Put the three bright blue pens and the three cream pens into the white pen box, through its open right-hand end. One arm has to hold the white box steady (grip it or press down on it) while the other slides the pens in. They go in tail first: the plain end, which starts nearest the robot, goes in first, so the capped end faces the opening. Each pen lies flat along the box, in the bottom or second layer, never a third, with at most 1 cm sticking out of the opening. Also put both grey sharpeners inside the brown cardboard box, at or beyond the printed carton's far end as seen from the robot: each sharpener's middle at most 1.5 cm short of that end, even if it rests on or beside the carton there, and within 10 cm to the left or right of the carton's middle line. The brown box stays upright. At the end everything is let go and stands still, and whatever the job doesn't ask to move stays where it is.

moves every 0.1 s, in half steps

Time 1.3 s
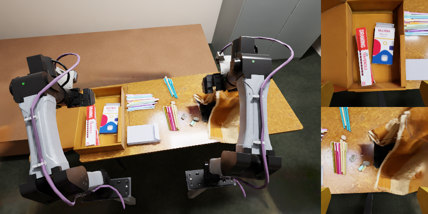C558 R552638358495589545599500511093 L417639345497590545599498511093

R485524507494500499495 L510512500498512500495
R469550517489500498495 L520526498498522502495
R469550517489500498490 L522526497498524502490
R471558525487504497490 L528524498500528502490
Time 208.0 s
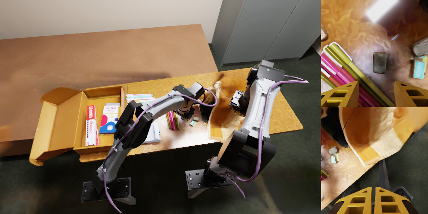C558 R575661343502599511582504443000 L525702366507597525582509443035

R531478511507498484500
R527482510505500485500
R525484511505500487500
R525484511505502487500
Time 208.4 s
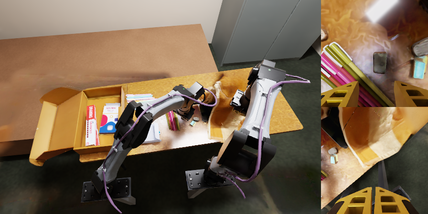C558 R576660343503599511583504444000 L525702366507597525582509443035

R523484511505502487500
R521486510504502489500
R516490509504502491500
R512496508
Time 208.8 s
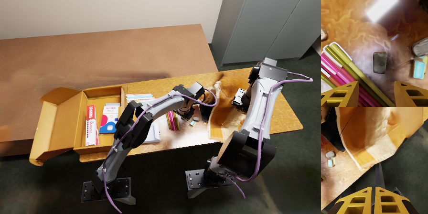C558 R578658344508599512583501444000 L525702366507597525582509443035

R505500505
R503500505
R501500506
R501500506
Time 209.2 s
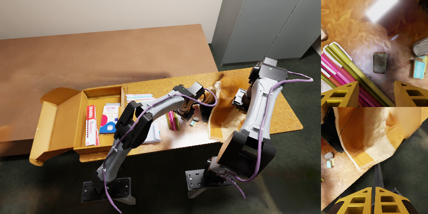C558 R578658344509599512583500444000 L525702366507597525582509443035

R501500504
hold
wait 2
L505516505497504495500
L510532510494506491500
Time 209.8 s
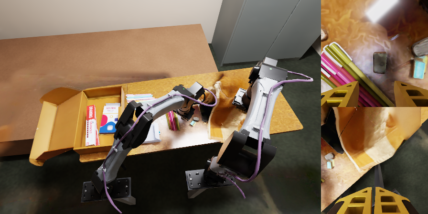C558 R578658344509599513583500444000 L525702366507597525582508443035

L514548515491508488500
L519564518489510486500
L512564516490508490500
L507556511490506494500
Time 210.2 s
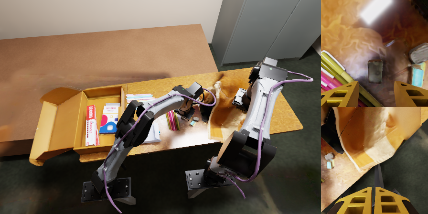C558 R579658344509599513583500443000 L527706367512597522581503441035

L506546507493504495500
L505544505495504495500
L503552505497504497500
L501558504
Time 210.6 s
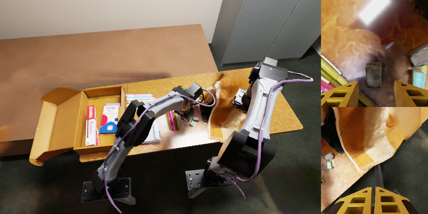C558 R579658344509599513582500443000 L527708367514597521580502440035

L501552504
L501544506
L501536506
L501534504
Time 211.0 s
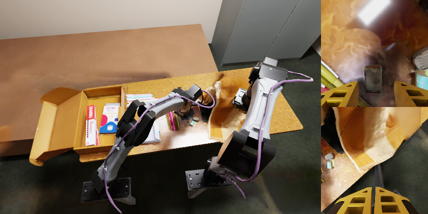C558 R579658344509599513582500443000 L527710367514597521580502440035

L499534504496502499495
L498534502496502499495
L498532502496502499492
L497522503496500499492
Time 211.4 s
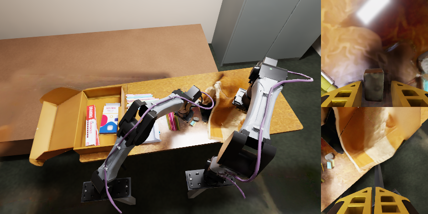C558 R579658344509599513582500443000 L527714367514597520580500439026

L501506504498500498492
L501500504500500500492
L500500502500500500492
L500500502500500500492
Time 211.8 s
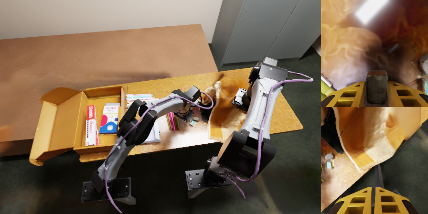C558 R579658344509599513582500443000 L527714367515597519579499439020

L500500502500500500495
L500500502500500500495
L500484502500500500506
L500468502
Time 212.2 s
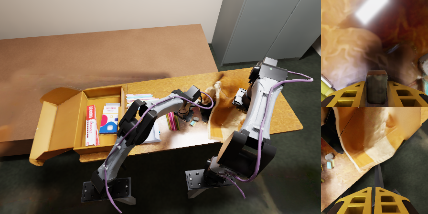C558 R579658344509599513582500443000 L528714368515597519579499439019

L500448500
L497430497
L494440493
L491454490
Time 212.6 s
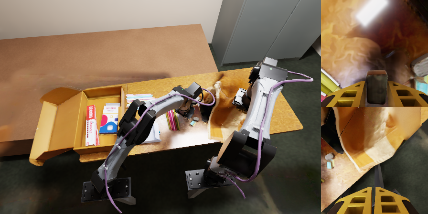C558 R579658344509599513582500443000 L529710369516597520579499439019

L491464488
L493466489
L496464493
L496464493
